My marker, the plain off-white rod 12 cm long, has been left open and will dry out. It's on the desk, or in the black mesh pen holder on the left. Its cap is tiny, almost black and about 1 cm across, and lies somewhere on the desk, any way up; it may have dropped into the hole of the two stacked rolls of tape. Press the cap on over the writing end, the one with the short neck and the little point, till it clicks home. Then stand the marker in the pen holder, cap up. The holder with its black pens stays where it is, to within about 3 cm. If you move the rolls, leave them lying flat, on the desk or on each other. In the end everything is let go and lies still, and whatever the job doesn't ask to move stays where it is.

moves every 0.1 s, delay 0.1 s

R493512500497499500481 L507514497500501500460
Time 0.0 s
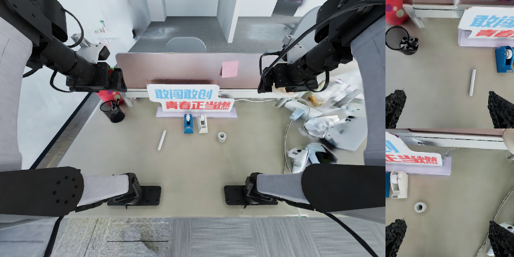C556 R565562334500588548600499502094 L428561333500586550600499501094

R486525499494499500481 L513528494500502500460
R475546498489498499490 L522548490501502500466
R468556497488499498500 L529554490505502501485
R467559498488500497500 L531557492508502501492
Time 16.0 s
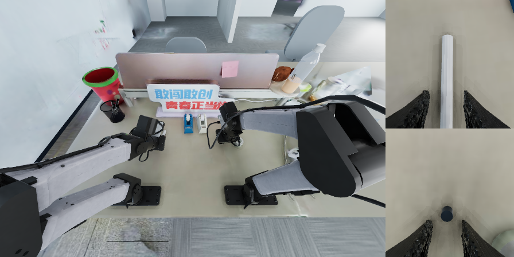C556 R537637328496597522599501514036 L455632324507584554599500486041

R499497512507501501500 L498514491
R500496510506501501500 L498514490497499501500
R500496509505501500500 L498512489497499501500
R500497508504501500500 L498512489497499501500
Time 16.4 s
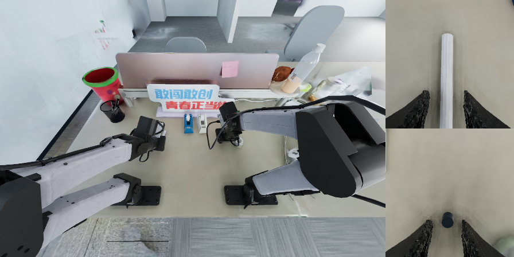C556 R536637329496597525599501514035 L455633324507584554599500486041

R500496508504501500500 L498512489497499501500
R500496507504501500500 L497512489497499501500
R501497506504501500500 L497510491497499501500
R501497505503501500500 L498505496
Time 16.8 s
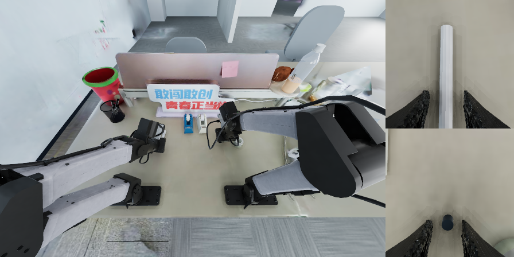C556 R536637330496596527599500514035 L455635322507585552599500486041

R500497503 L499502498
R500497502
R500497502 L498501499
R500497501
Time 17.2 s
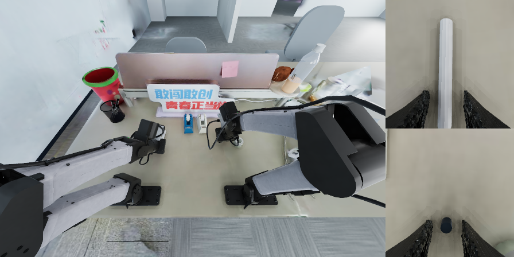C556 R536637331496596528599500514035 L455636322507585552599500486041

R500498501
R500498501
R500498501
R500498501
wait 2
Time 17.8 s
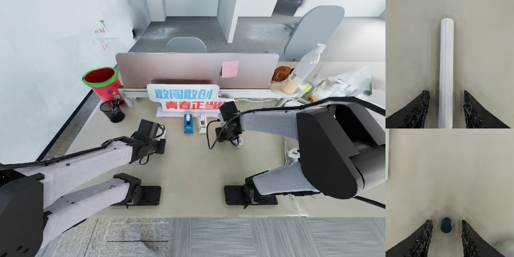C556 R536637331496596529599500514035 L455636322507585552599500487041

hold
R500500500500500500465 L500500500500500500460
R500500500500500500465 L500500500500500500460
R500500500500500500487 L500500500500500500483
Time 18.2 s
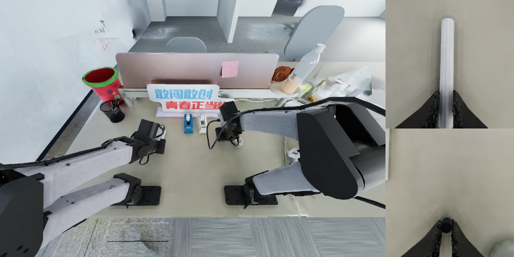C556 R536637331496596529599500514012 L455636322507585552599500487015

R500500500500500500490 L500500500500500500487
R500500500500500500490 L500500500500500500487
R500500500500500500490 L500500500500500500487
R493482499505496503490 L500488500498492496490
R485464498509492506490 L500476501496485493490
R474454494515487510490 L500469501493476488490
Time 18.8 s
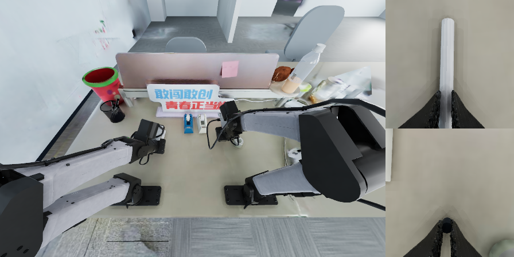C556 R536634332495594533599501514011 L455636321506586551599499490014

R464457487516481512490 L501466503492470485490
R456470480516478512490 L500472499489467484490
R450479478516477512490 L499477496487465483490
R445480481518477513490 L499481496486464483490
